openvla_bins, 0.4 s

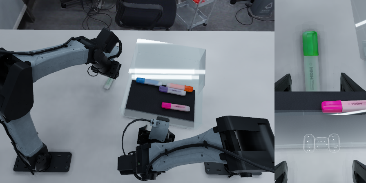R 74 148 680, 16 -38 91, 98 18 -10, 79. L -115 -85 783, 15 19 97, 93 32 -20, 59. Camera 712, 1 -48 -88

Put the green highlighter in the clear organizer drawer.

128 128 128 128 128 128 208 127 128 129 128 126 128 156
